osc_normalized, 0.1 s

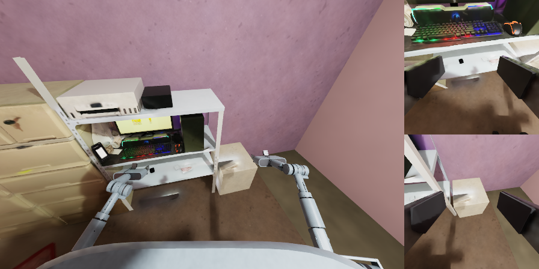R 662 -408 155, 81 0 -59, 2 -100 2, 88. L 602 420 105, 80 2 -60, 3 -100 0, 88. Base. Camera 22 -2 846, 79 0 -61, 0 -100 0

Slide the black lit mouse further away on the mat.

[0.000, 0.000, 0.000, 0.000, 0.000, 0.000, -0.99, 0.000, 0.000, 0.000, 0.000, 0.000, 0.000, -0.98, 0.031, -0.005, -0.014]
